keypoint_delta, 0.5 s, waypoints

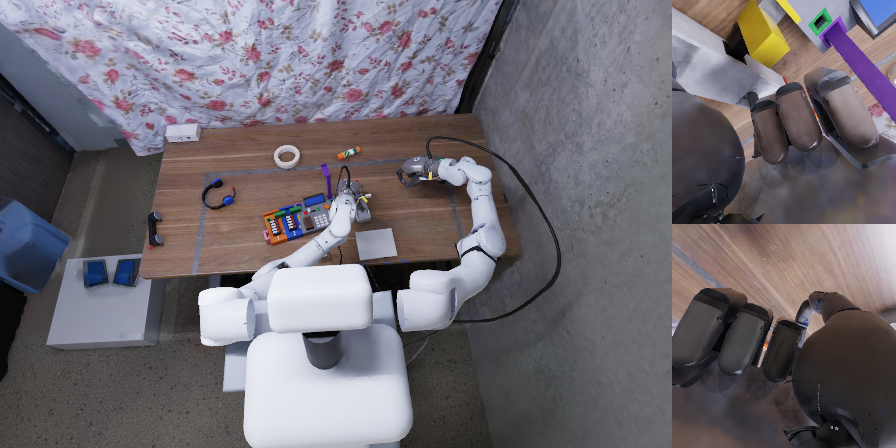R 251 1212 824, -15 99 -5, 31 0 -95, 0, tips -38 -151 229, -39 -159 232, -20 -140 138, -1 -142 133, 16 -149 128. L 65 1271 777, -3 100 -1, -30 0 96, 73, tips -95 121 213, -96 210 218, -43 152 124, -25 150 119, -8 162 112. Camera 1305, -1 88 47, 100 1 0

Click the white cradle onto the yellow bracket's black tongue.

R442538475498500500498500500t500500500r500500500 L485461479504498491496501519t503506501i502495501l500500500
